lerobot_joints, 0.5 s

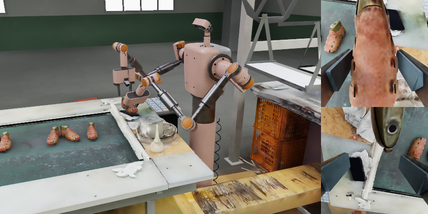R joints 165 -105 -97 -63 4 138 -82, 508 -136 224, 1 0 -100, 98 20 1, 71. L joints -132 -89 140 -100 -49 79 13, 498 -17 170, 12 -69 -71, -98 -18 1, 60. Camera 938 1743 827, -32 -88 -34, -94 34 0
{"right_j1.pos": 165.1, "right_j2.pos": -105.4, "right_j3.pos": -97.2, "right_j4.pos": -63.3, "right_j5.pos": 4.2, "right_j6.pos": 138.4, "right_j7.pos": -81.5, "right_grip.pos": 92, "left_j1.pos": -131.8, "left_j2.pos": -89.0, "left_j3.pos": 140.2, "left_j4.pos": -100.2, "left_j5.pos": -49.2, "left_j6.pos": 79.4, "left_j7.pos": 12.6, "left_grip.pos": 77}

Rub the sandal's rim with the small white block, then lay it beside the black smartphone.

{"right_j1.pos": 163.5, "right_j2.pos": -98.7, "right_j3.pos": -101.9, "right_j4.pos": -68.6, "right_j5.pos": 14.1, "right_j6.pos": 141.0, "right_j7.pos": -78.5, "right_grip.pos": 92, "left_j1.pos": -131.9, "left_j2.pos": -88.3, "left_j3.pos": 139.8, "left_j4.pos": -99.9, "left_j5.pos": -51.2, "left_j6.pos": 78.2, "left_j7.pos": 11.5, "left_grip.pos": 25}
